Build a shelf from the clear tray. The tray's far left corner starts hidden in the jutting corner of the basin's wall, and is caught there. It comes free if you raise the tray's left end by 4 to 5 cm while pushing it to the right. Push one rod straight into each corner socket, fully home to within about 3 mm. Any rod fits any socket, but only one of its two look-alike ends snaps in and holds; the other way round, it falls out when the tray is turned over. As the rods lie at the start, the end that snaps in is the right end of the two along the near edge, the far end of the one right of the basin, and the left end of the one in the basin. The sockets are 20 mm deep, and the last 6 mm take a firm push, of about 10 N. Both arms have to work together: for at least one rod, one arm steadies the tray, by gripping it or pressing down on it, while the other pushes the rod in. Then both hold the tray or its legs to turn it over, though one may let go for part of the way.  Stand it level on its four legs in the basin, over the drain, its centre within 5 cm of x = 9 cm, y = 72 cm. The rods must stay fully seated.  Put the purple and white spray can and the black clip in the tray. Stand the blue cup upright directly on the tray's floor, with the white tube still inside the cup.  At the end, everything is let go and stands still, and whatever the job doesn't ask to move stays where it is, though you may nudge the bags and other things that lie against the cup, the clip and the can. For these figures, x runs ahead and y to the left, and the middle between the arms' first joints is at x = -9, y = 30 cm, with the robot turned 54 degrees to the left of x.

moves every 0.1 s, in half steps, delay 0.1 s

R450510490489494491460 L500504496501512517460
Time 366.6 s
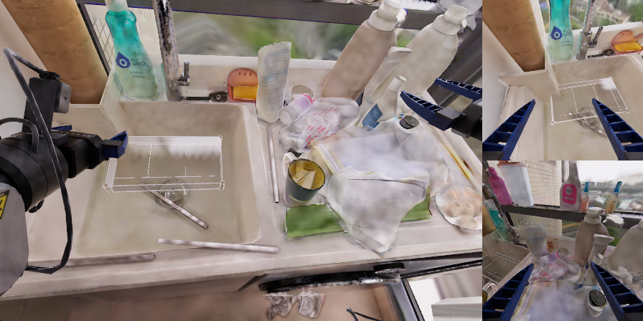C556 R597566341455527585589499546102e609573225 L439600327503557582600500496102e437596215

R401520481479488480460 L502506489505522534460
R375522474476484474460 L503510483505526538460e425480461
R376522473475484475460 L503512483502528539460e419474464
R375520474476482474470 L501512484503528542472
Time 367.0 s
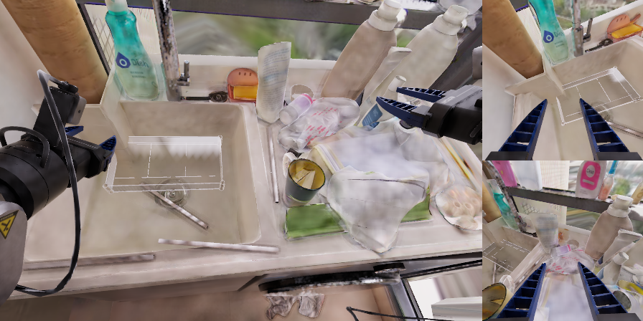C556 R575571337455548575585496553041e613568230 L439601325503555584594527479042e429594210

R375520477478482475486 L505510484505528538488
R375518477478482475500e533422591 L503512483505526538500
R376520475478482475500e523404611 L503512483504526540500
R382526474478482475500 L503512483504528540500
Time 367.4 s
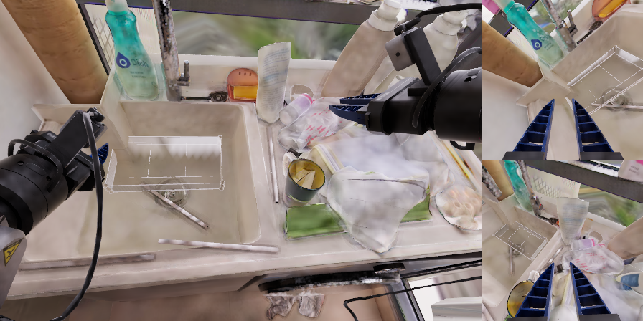C556 R550576332457568560578493563027e616556247 L440603322504553585576553464031e419589205

R383528472478484475500 L502510485505528538500
R386536472481484477500e441458623 L502512485503526537500e484486476
R388546468483484482500e428472606 L503512483502526539500e493490477
R403562463483486482500 L505510484505526538500
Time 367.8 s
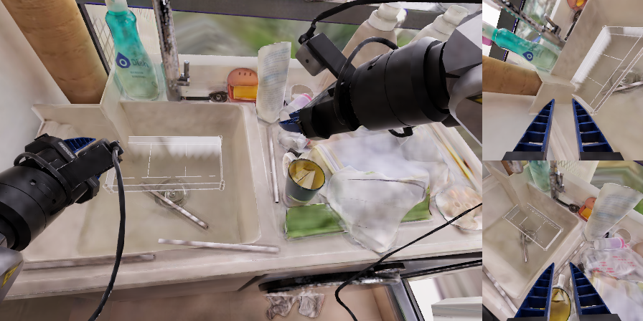C556 R528585326464582544570493571027e607548270 L440605319506551586549573453031e413585200

R402570461484488483500 L502510485505526538500
R401574458483488485500 L503512483503526537500
R406572458483488482500e408486561 L503510483505528538500e492486479
R409572460484490483500e401488554 L503512483504528540500e500492477
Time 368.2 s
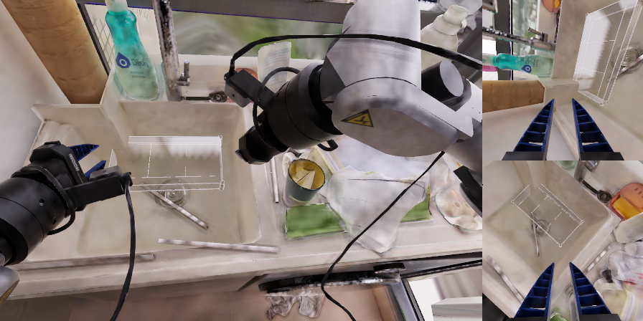C556 R509600318472591531564494576027e589549283 L441606317509550586514585449031e408580197

R409572460484488483500 L499512486503524537500
R417582463483488485500 L501510487505526538500
R424590467485490486500 L503512483505526538500e489484484
R447606475487494487500e424514505 L502514482502526539500e497490482
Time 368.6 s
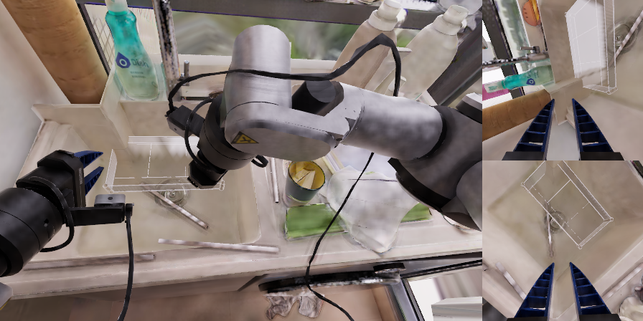C556 R492616310480596518558497581027e570551289 L441608314511550586479586453031e405577194

R465616481490494489500e442512499 L501512484503524537500
R487622490493496489500 L499508486505526538500
R492622490492496490500 L503512483503528537500
R495626490491496492500 L502512485503526537500e494488487
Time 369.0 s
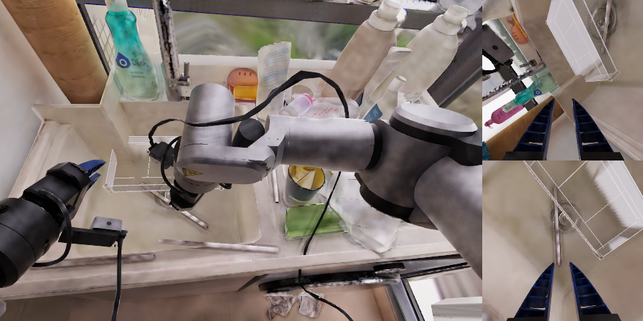C556 R486637308485598512555498584027e559556288 L441609311513550586451578461031e403573192

R496626491493498493500 L502512485505526538500e503494483
R500574493494500494500 L499506490502512520500
R501524494 L498504496499502506500
hold
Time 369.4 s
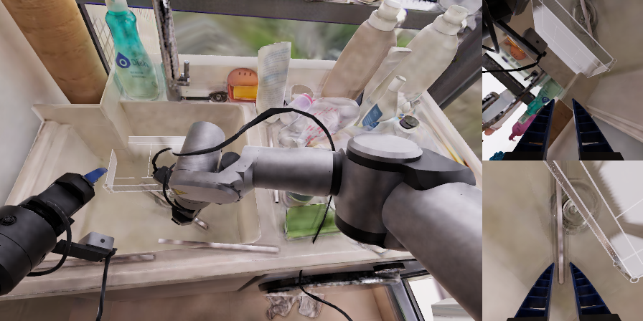C556 R486656306489599507554500584027e551563284 L441611309514552585432567470031e402571191

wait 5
R501504498
R501510498
R504514498
R504512498
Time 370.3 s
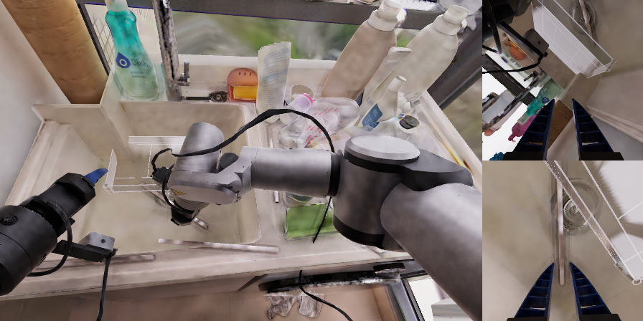C556 R485658306489599507554500584027e550564283 L442611309514552585432567471031e402571191

R504512498
R502514497
R503516495
R502512497e501496503
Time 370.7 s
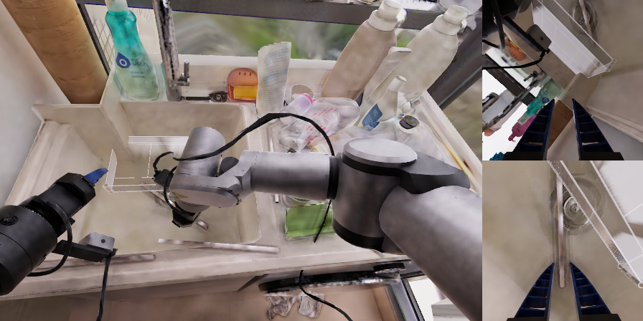C556 R486660306489599507554500584027e550564283 L442611309514552585432567471031e402571191

R503512499e500494504
R503512502
R503514499
R499510497
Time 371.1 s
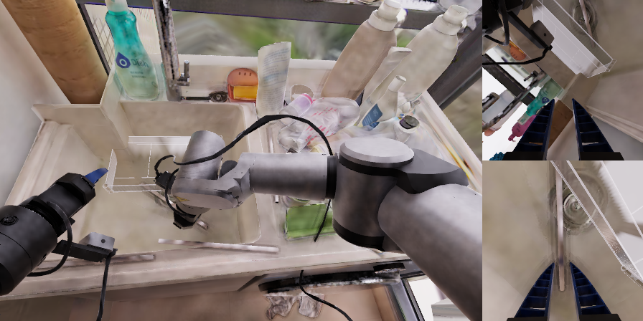C556 R486662306489599507554500584027e549564283 L442611309514552585432567471031e402571191

R501512498
R501514498
R503516499
R503512499
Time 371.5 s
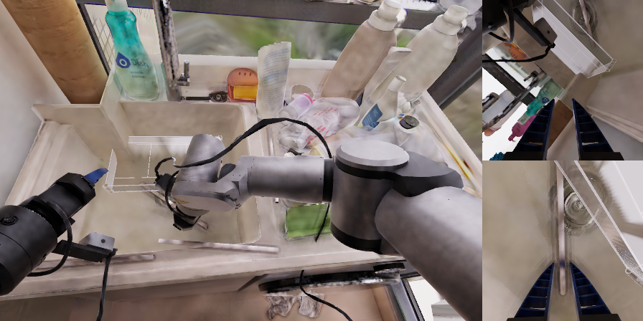C556 R486664306489599507554500584027e549565282 L442611309514552585432567471031e402571191

R500500500
R500500500
hold
hold
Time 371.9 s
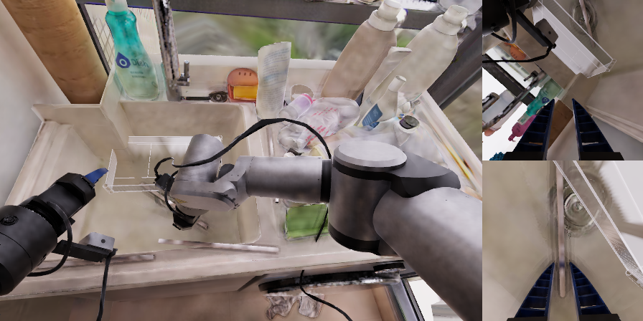C556 R485664306489599507553500584027e548565282 L442611309514552585432567471031e402571191

R501502498499500502474
R501502498499500502474
R502500501500500500488
R502500501500500500493
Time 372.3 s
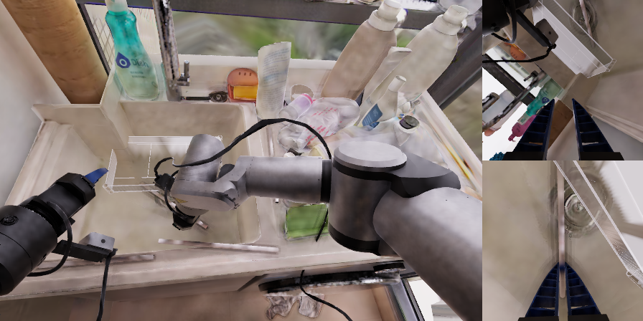C556 R485664306488599507553500585008e548565282 L442611309514552585432567471031e402571191

R503500499500500500493
R503500499500500500493
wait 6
R500496500500476500493
R499492497500450500493
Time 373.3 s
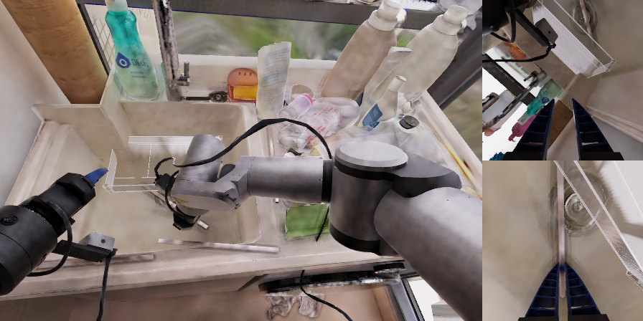C556 R486664305488599506546501589008e549564283 L442611309514552585432567471031e402572191

R502462504502444501493
R504436509502446504493 Le527518484
R506404520503456507493 Le533524481
R509386527503466507493 L496500500
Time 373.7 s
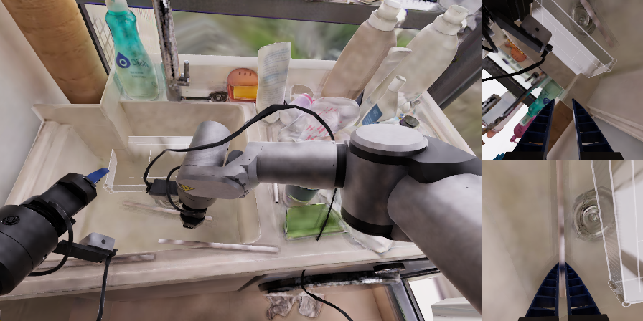C556 R487655305485599501513501599008e554559286 L442611309515552584431566471031e404573190

R520380536508466510493 L496502500
R530384539510466514493
R544390539512468515493 Le531518484
R550392540516468517493 Le538522481
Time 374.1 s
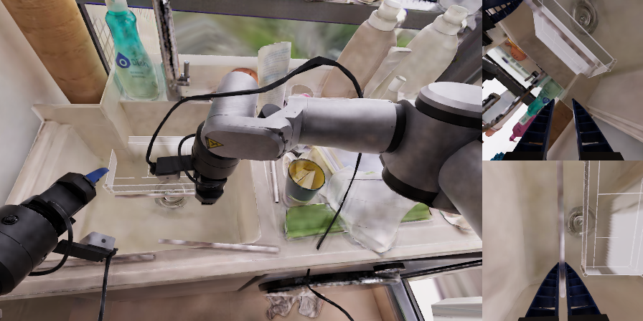C556 R492632312478597501487496599008e567547291 L442611309515551585431566472031e406575189

R553394540517466518493 L494502499
R550394540518464516493 L494502499
R527420536525460513493 L497502498
R503444533530454509493 L497502498e526514488
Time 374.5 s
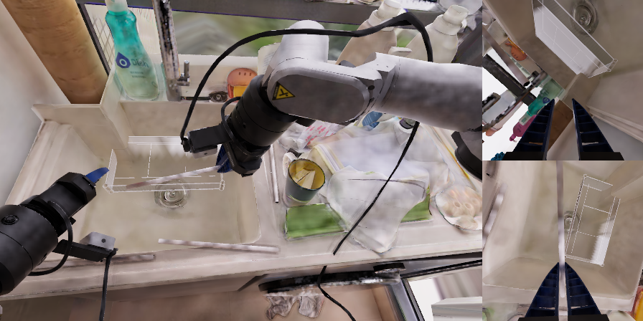C556 R502612319466594506462481591009e584536290 L442611309514551585431567471031e411578187

R489464521532450506493 L497502498e532516487
R482470522532452506493 L496502500
R478476520530452504493e509508494 L497502498
R480478521533452504493e509510494 L497502498
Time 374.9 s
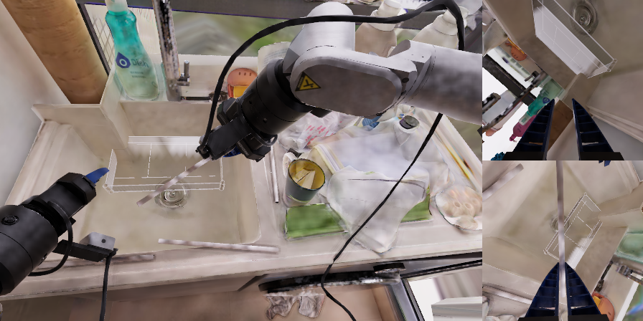C556 R500604325458590514431459560009e590534288 L442611309514551585431567471031e414580186

R478478517532452506493 L497502498
R480478518530452504493 Le521510492
R480478521531452503493 Le526512492
R481478519531452503493
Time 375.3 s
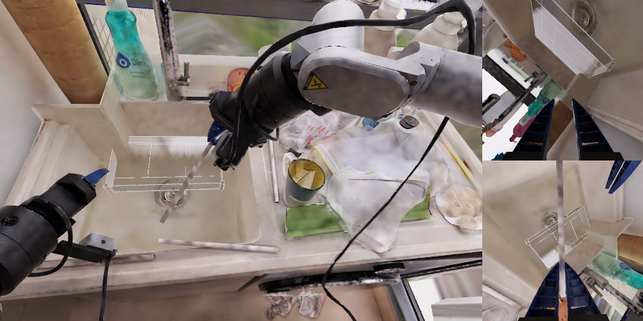C556 R496600328451585517418448524009e591534287 L442611309514552584431566471031e416580186

R481478519530454504493
R482478522530454504493
R482478522532454506493
R482476522532454506493e499518497
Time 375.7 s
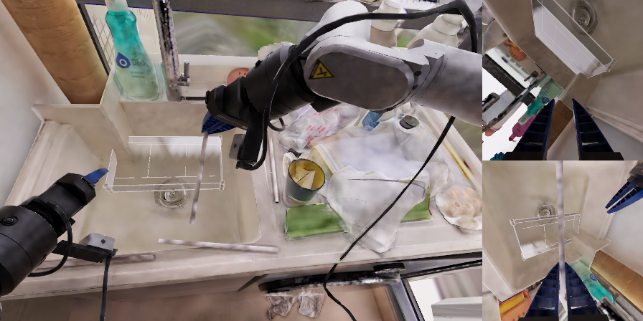C556 R492595332441579517420446474008e592535286 L442611309514552585432567471031e418581185

R483482513535456505493e503524495 Le517508496
R477484502536458506493 Le518508497
R477490488538460507493 L530492509509514508500
R477490484541462509493 L561486519516530519500
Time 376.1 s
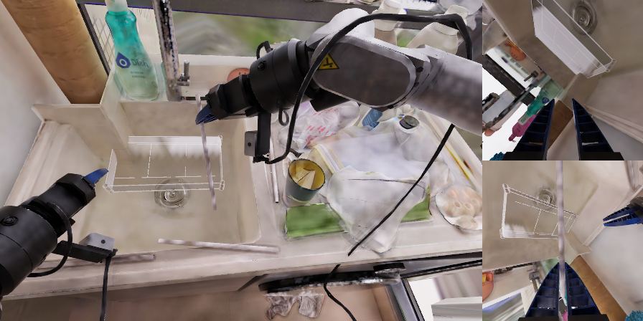C556 R488592333433572518437456436008e594539285 L444610310516550585429565475031e418582186

R480492483543462510493 L576486521519536523500
R480492483541462509493 L578484522519536523500
R480492483541464509493 L576484521519536523500e485510540
R482492484541464509493 L577482524520536524500e486510545
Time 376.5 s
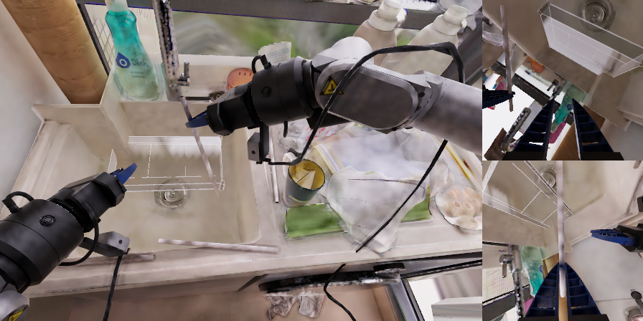C556 R484590329423561519462480410008e596543282 L459607314530542585415552504031e414582193

R480492483541464509493 L575484523519534523500
R479492485541464509493 L576482521519534523500
R477492484541464509493 L576482521519536523500
R479492485541464509493 L578482522520536524500
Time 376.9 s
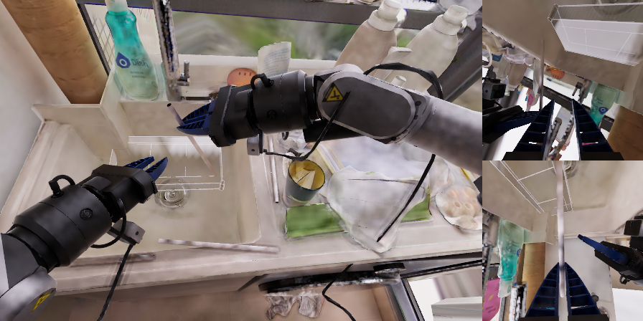C556 R480589326416553515487506401008e597548280 L473604317543538582412538528031e410583202

R486494492522480506493e487538490 L545488514512520515500e491500546
R494498501e493522493 L516496505502506504500
R498496503
hold
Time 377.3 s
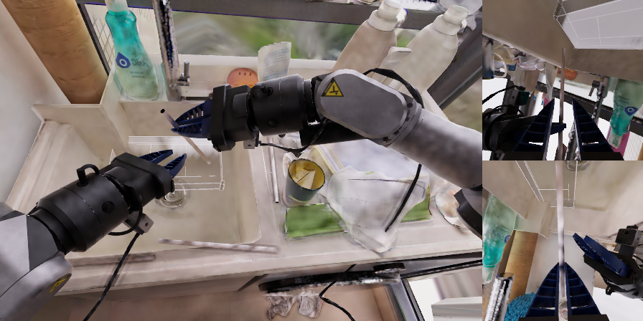C556 R478588325413548511498520402008e595554278 L480602320549537579413528541031e408584211

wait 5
L517510522502500504500
L533522546502500508500
L543524557503502507500
L542522561502502504500
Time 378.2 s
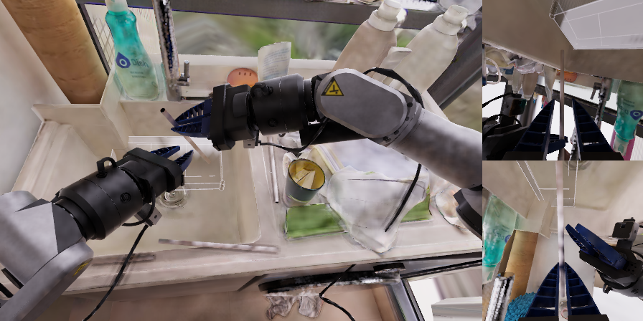C556 R478588325413548511498520402008e595554278 L484606326548538579412524542031e412586216

L525512536e535518531
L510498511e518510504
hold
hold
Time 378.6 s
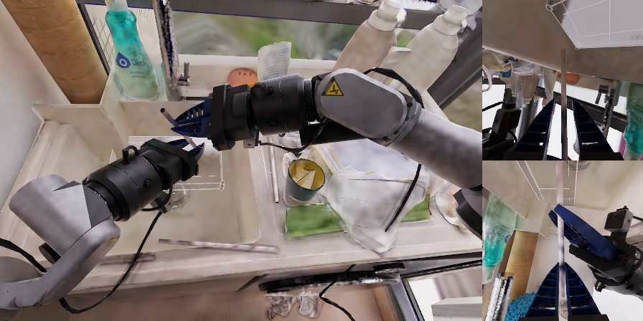C556 R478588325413548511498520402009e595554278 L489608332548538579412523543031e417589222

L498500499500498500469
L498500499500498500469
L500498500500500500483
L500498500500500500492
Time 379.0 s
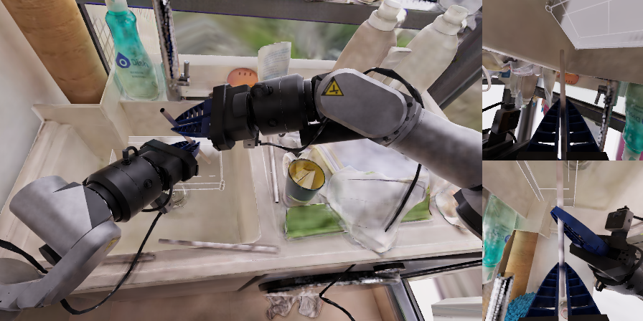C556 R478588325413548511498520402009e595554278 L488608331548538579412523542008e418590222

L500498500500500500492
L500498500502500501492
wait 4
R500502500500500500514
R500502500500500500514
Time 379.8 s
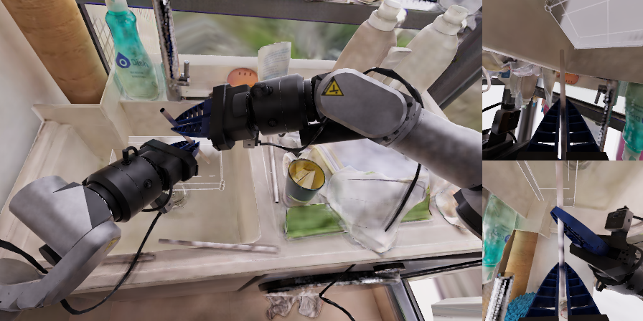C556 R478588325413548511498520402010e595554278 L488608332547538579412522542008e418590221

R500500500500500500510
hold
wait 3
R540482496492506498500
R577462493485512493500
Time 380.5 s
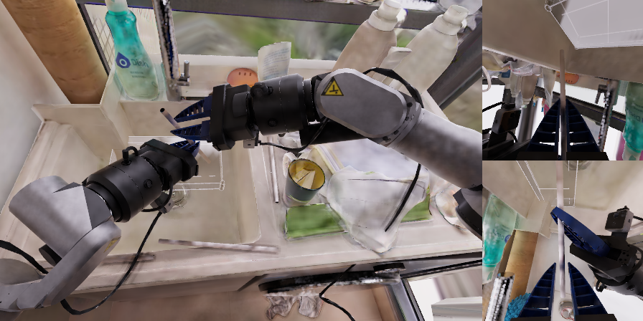C556 R480587324413548511497517401021e597552278 L488608331547538579412522542008e418590221

R572472502477522488500
R542490505467528485500
R528496503466528483500
R527494505466528483500e500464512 Le514508492
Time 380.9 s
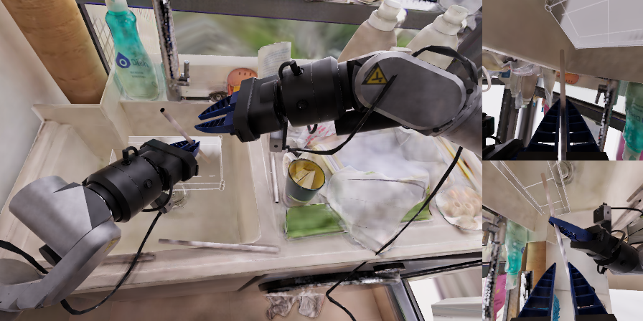C556 R491583325421559515478494403021e604542277 L488608331547538579412522542008e419590221

R528496508466528483500e494472513 Le517510492
R525492509466530483500 L496500502
R528494512466530483500 L496500502
R530496512466530483500
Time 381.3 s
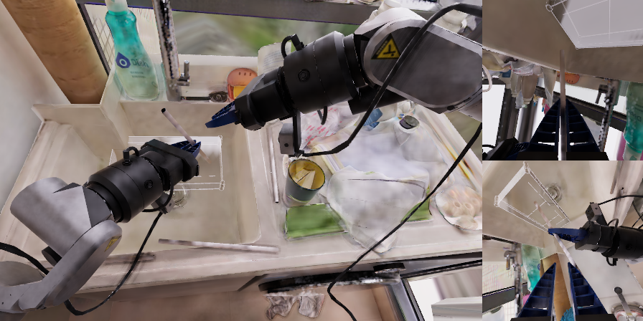C556 R497582326432572513455473415021e602535280 L489608331548538579412522542008e419590222

R551510527470530477500 L523516498498518515492
R570520543476530471500 L548530494496536530492
R584530554479530469500 L558532498497542536492e469462596
R589534557481528467500 L560530497499542537492e484460598
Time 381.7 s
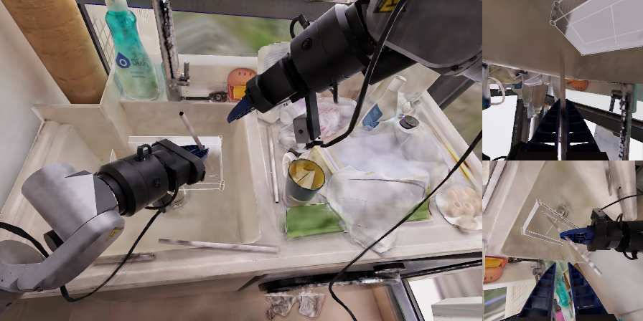C556 R509586332447584510435468432021e599530283 L495613330554547570418512556008e416587230

R591538558481528467500e462492524 L559538496499542537492
R589540562482528468500e455492527 L558546498499544537492
R567558563489536472500 L532528501499524521492
R550576564495544474500 L507504504501506506492
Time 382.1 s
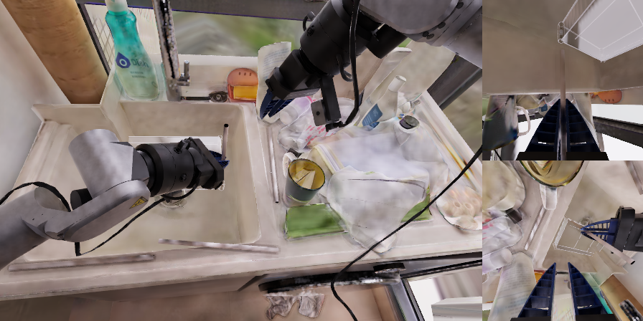C556 R529596346473596508413480456021e590529288 L508621329559562551438495578008e415579248

R531590557498544477500
R521596558503546480500
R517598555504546482500
R519598554503544480500
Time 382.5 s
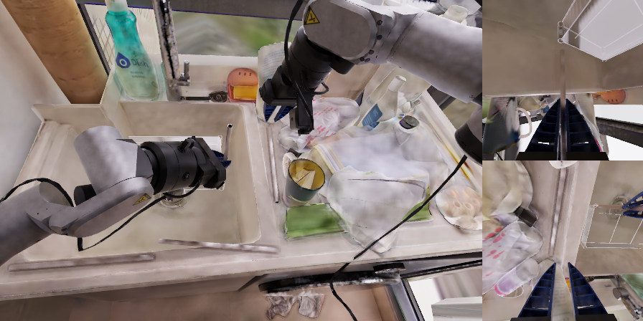C556 R534615358492598515401494488021e578534292 L508621329559562551438495578009e416579250

R512558531501526487500
R500516507500508496500
R502498504
hold
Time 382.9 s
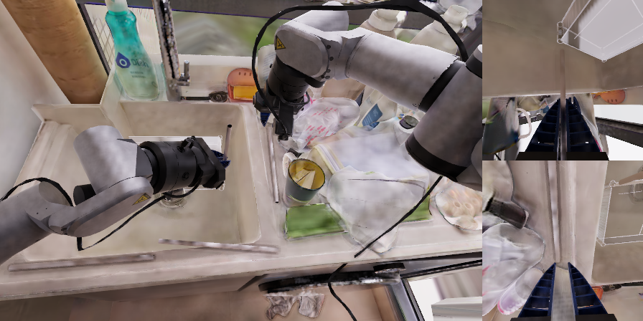C556 R535622362499599516400499500021e569538294 L507621329559562551438494578009e415578250

hold
L499504497
L499510494
L497514493
L496516491
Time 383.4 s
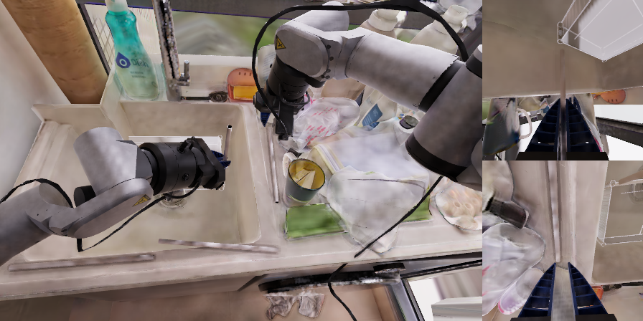C556 R535622362499599516400499500021e569538294 L507622328559562551438494578009e415579249

L497510493
L498512496
L500512500
L499516497
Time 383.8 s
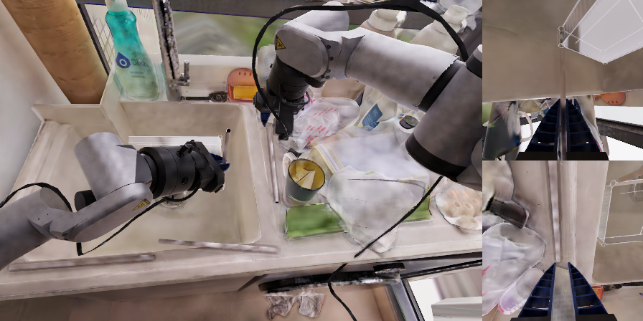C556 R535623362499599516400499500021e569538294 L507624328559562552438494578009e415579248

L502512497
L501508498
L501504498
hold
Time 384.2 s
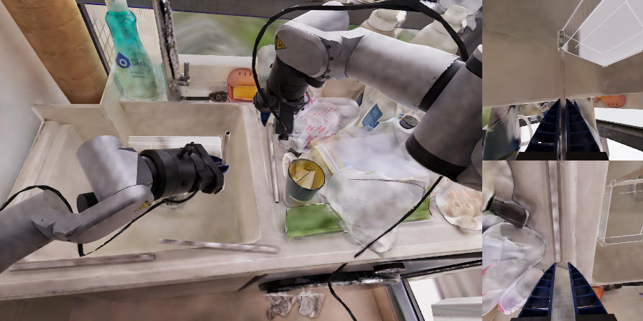C556 R535622362499599516400499500021e569538294 L507626328559562552438494578009e416580248

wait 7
L503502499
L503504499
L500506500
L499508502
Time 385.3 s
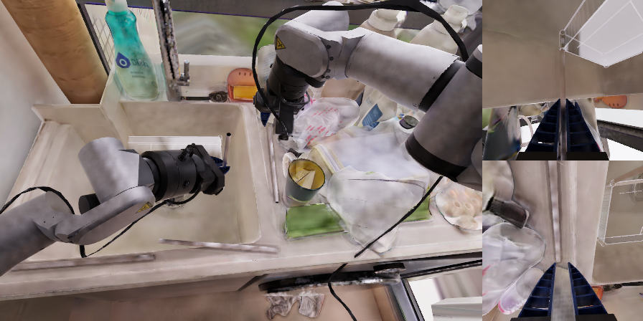C556 R535622362499599516400499500021e569538294 L507626328559562551438494578009e416580248

L500506500
L500506500
L500506500
L500508500
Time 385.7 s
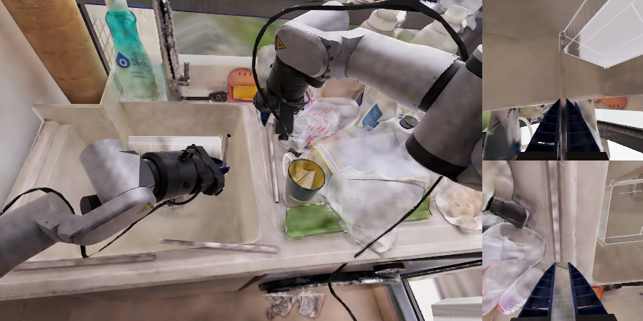C556 R535622362499599516400499500021e569538294 L507627328559562551438494578009e416580248

L500510500
L497512501
L496512500
L500500500500500500492
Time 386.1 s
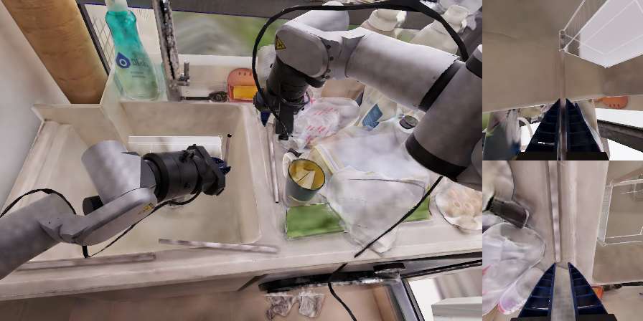C556 R535622362499599516400499500021e569538294 L508627328560561552438494578009e417581248

hold
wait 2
L501504503497500501492
L502506504496498502492
L501510503
